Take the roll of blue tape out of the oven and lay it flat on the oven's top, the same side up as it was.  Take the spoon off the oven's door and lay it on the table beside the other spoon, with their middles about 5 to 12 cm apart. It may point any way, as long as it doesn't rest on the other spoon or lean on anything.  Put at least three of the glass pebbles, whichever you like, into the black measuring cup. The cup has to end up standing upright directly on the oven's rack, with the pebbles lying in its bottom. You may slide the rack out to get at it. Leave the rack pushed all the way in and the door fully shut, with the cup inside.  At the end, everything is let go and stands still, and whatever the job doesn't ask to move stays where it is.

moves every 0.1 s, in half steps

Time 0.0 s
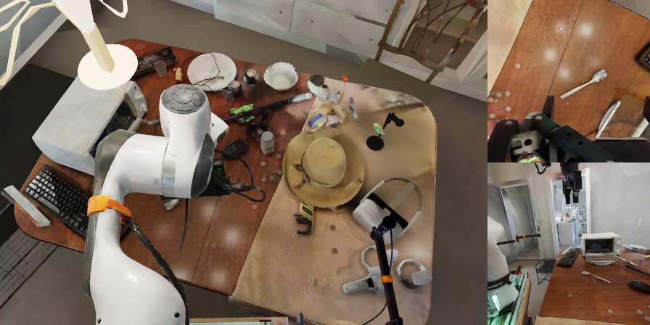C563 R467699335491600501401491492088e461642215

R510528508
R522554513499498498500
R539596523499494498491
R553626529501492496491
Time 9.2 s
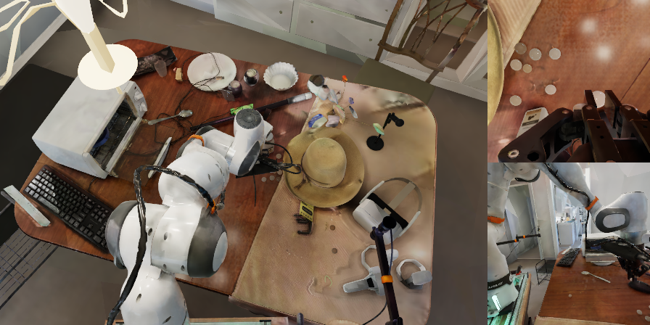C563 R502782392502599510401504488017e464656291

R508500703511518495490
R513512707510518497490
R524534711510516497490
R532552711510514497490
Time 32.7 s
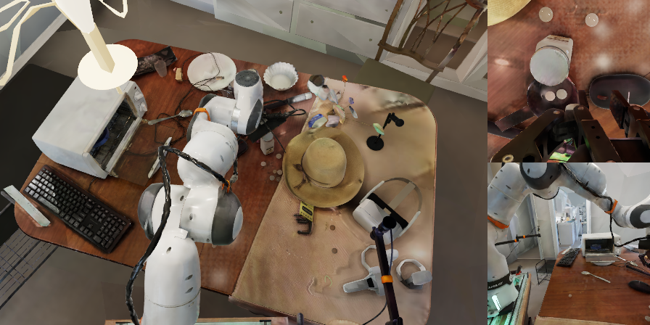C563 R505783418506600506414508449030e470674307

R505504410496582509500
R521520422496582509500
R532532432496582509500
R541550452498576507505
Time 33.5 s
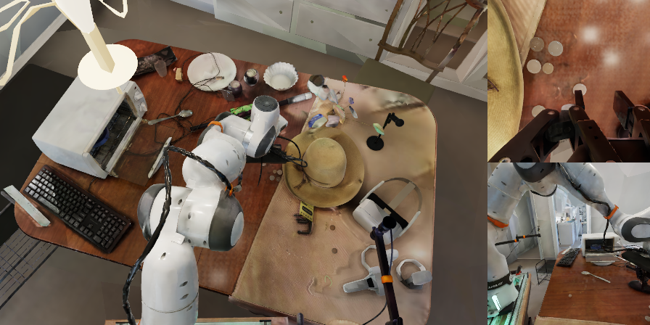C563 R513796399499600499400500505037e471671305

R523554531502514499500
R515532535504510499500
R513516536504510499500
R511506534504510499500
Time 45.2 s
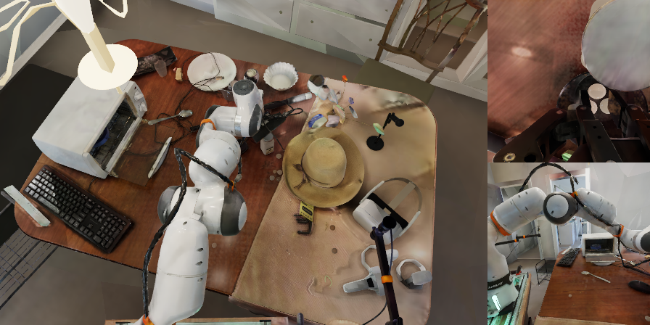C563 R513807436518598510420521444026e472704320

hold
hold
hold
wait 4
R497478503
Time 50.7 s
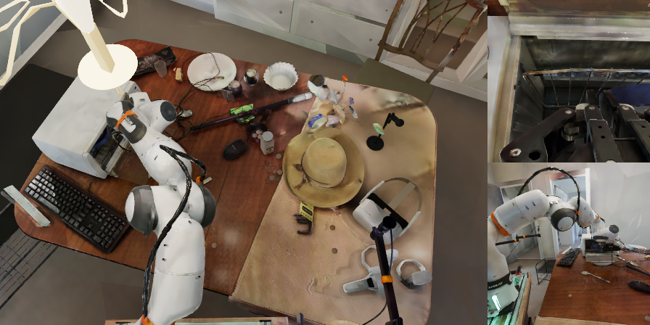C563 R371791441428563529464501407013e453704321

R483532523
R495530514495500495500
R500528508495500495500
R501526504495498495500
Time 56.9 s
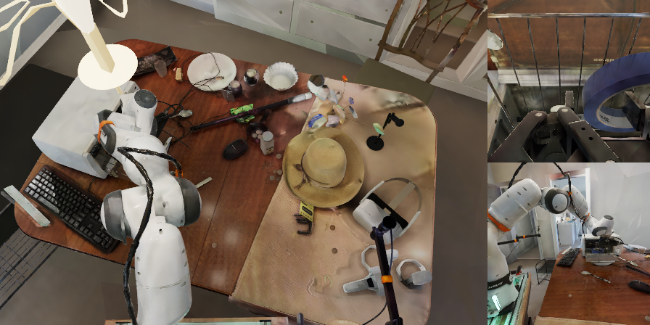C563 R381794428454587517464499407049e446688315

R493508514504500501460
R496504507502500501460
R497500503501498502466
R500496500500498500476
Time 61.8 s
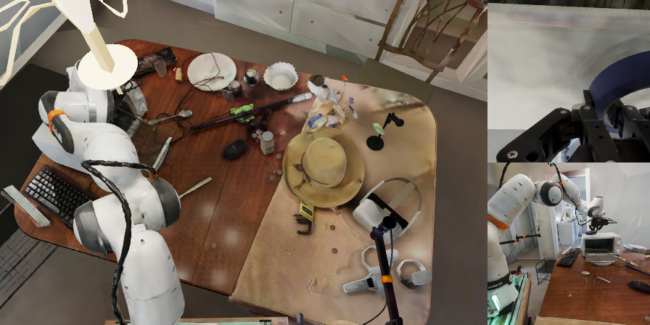C563 R354757426453587517467500406020e437680309

R486538541500506500490
R490522534500506500490
R488512526
R487508522
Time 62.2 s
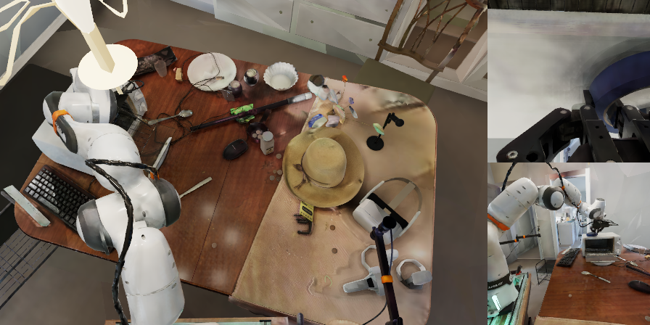C563 R354760428453587517466500406020e436684311

R486508518
R486508518500506500529
R488510518500506500529
R489506520502504499529
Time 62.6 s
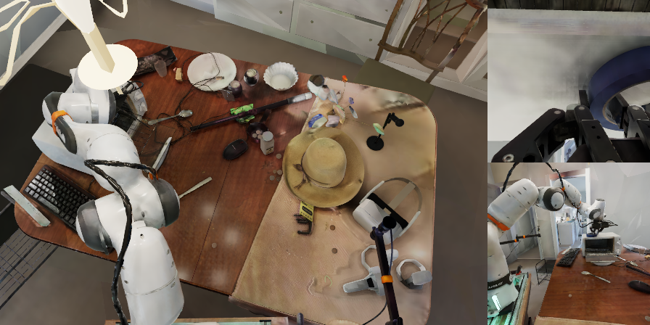C563 R353761428453587516465499406028e435685311

R492500519502504501520
R498494515502502501511
R503492510
R503492505
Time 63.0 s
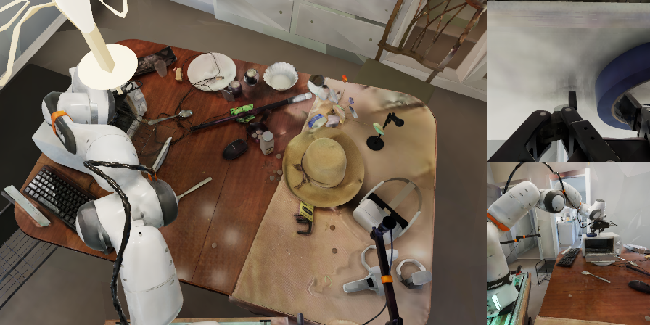C563 R352761430453587518464500407049e434687312

R502496501
R501498498
R501500496
R501502496
R501502496
R501502496
R501502496
R501502496
R501502496
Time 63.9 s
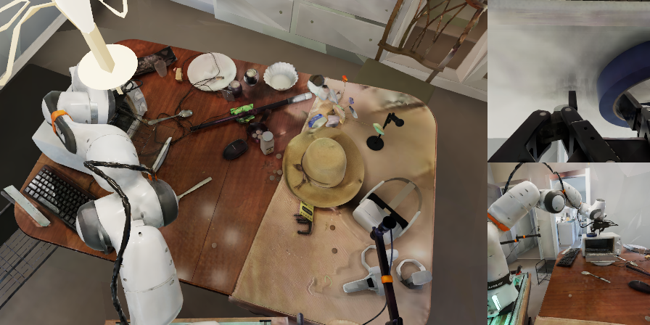C563 R352761431453587518464500407048e434687312

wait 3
R502496499
R502496499
R502496499
R502496499
R502496499
R500496500
R499496498
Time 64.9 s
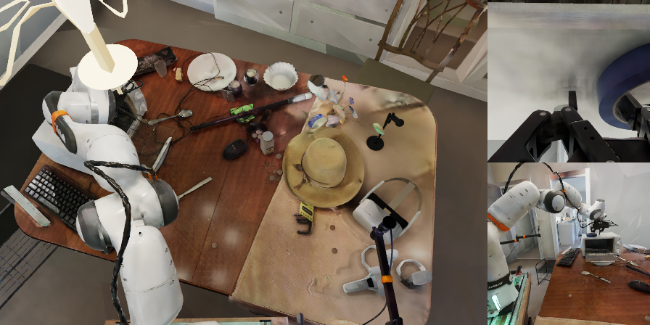C563 R352761431453587518464500407048e434687312

hold
hold
hold
hold
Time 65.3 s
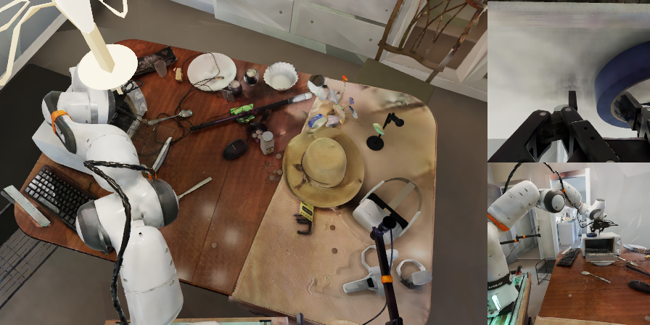C563 R352761430453587518464500407048e434687312

hold
hold
R506468498
R512436497
R557428479
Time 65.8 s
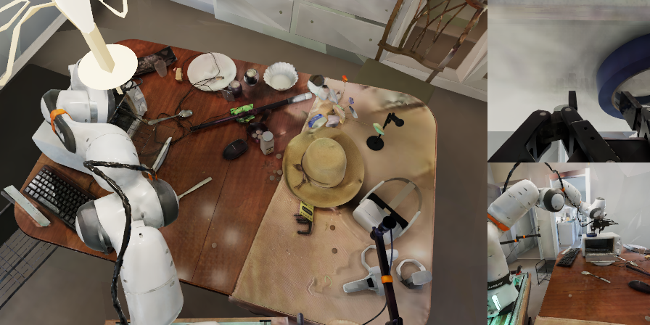C563 R353756431453586519464501407048e435684311

R598436458
R642466436
R668490423
R679518433497512495500
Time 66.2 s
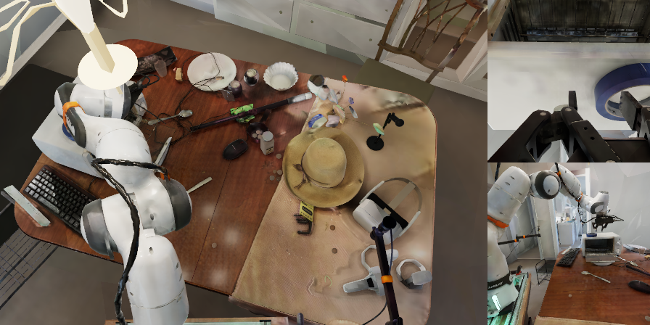C563 R373750426454586519463501407048e445671305

R680536445498524492500
R673548465497538488500
R670554485499546488500
R667556500498554486500
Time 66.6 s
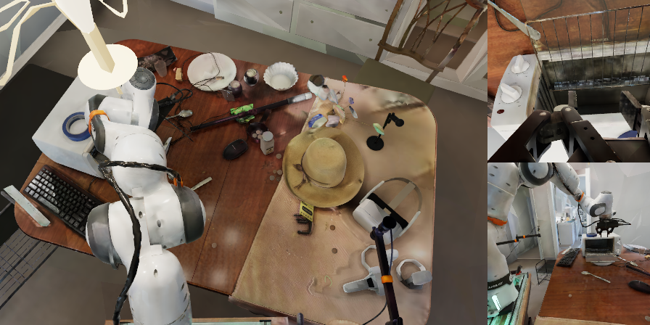C563 R400759423463589526447503415048e453662298

R666554510497558488500
R664552517496560486495
R663552521498560486495
R660550526498560484494
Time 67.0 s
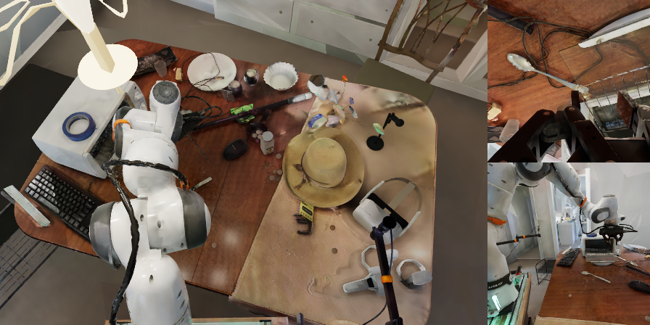C563 R428768424478592533425506434043e455660297

R656552527500558484500
R655552532500558485500
R655558538500558485500
R654564544500558484500
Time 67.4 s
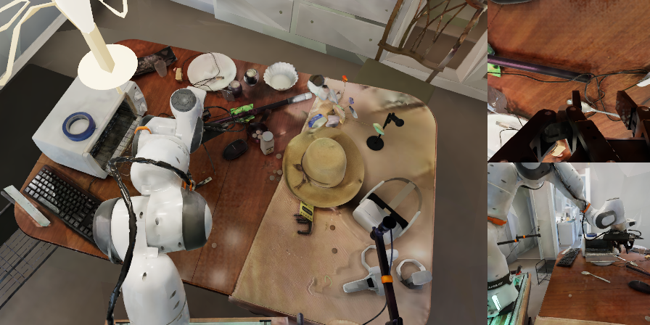C563 R454776425496594535410512458041e455662299

R655566548500558484500
R653566555502558483500
R654564561503556481500
R645560565503552481495
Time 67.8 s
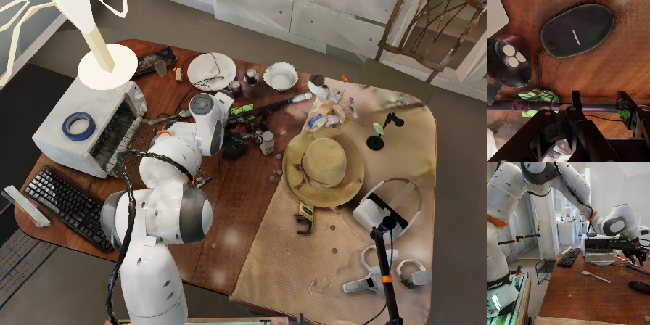C563 R480786426513594532403518486041e455669305

R635558566503550481495
R599546563502538485500
R569534556501528487500
R530518550499516490500
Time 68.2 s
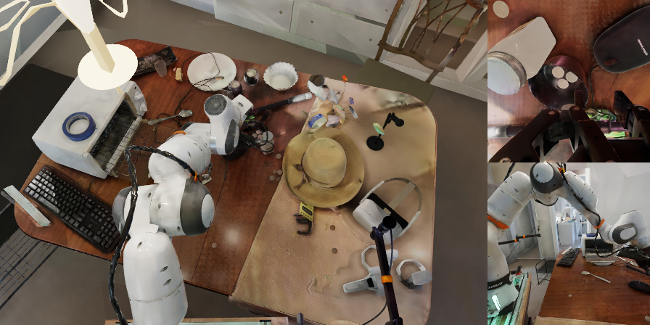C563 R497792429523593529403523505036e455677311

R505506544500508492500
R494500539500504494500
R490496534
R491498529
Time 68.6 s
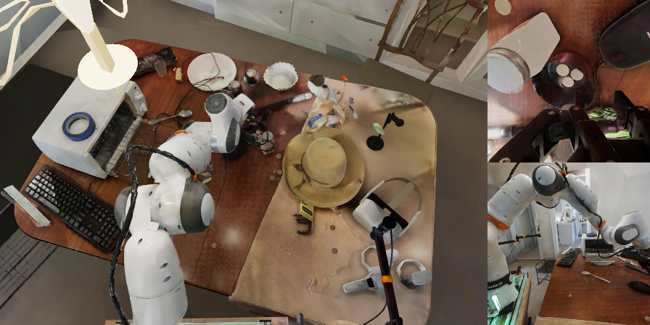C563 R499793431525592529403524508036e455680312

R491498527
R491498527
R493494527
R497492521
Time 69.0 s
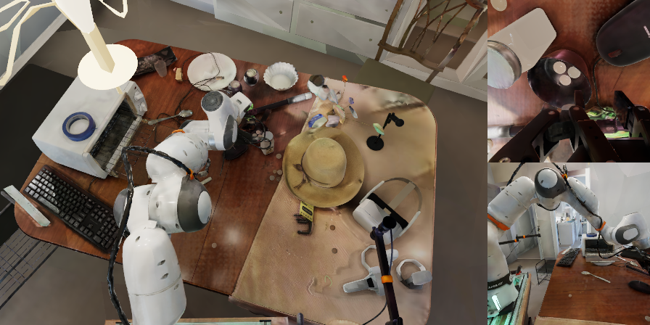C563 R498794433527592528404526508036e453683314

R501490512
R503492505
R502496499
hold
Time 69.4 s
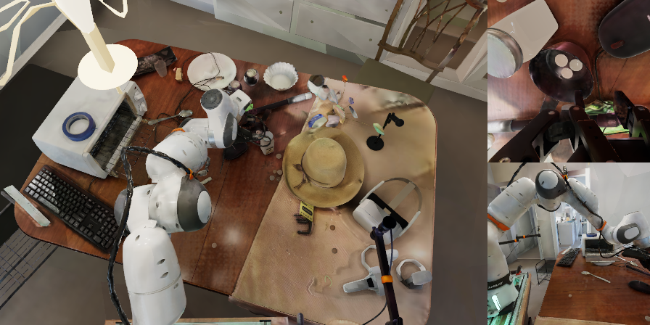C563 R498793435528592528404527509036e453684314

R499500496
R499500496
R499500496
R499500496
R499500496
R499500496
R499500496
R499500496
R497500497
R497500497
R495500497
R496498499
R498498499
hold
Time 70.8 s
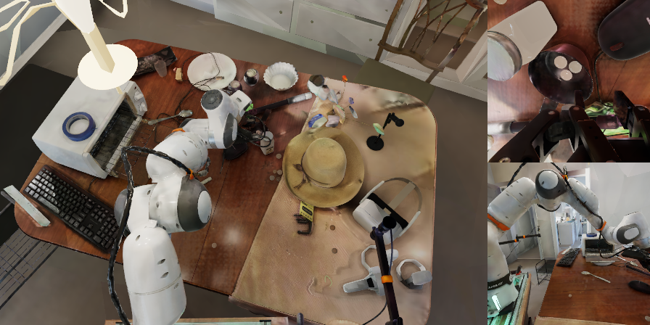C563 R498794434528592528404526509036e453684314

R499496498
R499496498
R499496498
hold
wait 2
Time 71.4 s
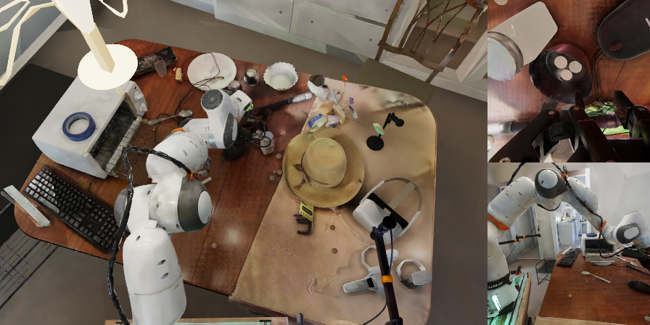C563 R498793434527592528404526509036e453683314

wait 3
R504514507
R507530511
R513552517
R519572526
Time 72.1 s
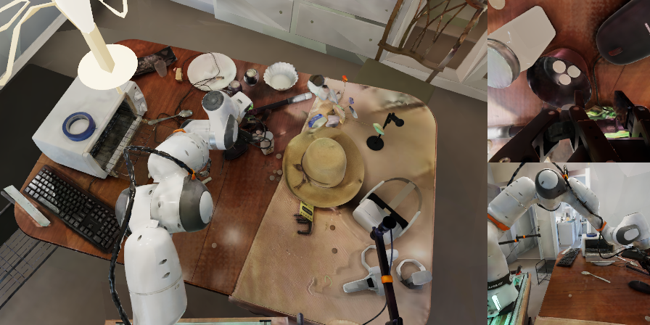C563 R498795434527592528404525509036e454683314

R523576531
R522572538
R518556539
R514542538
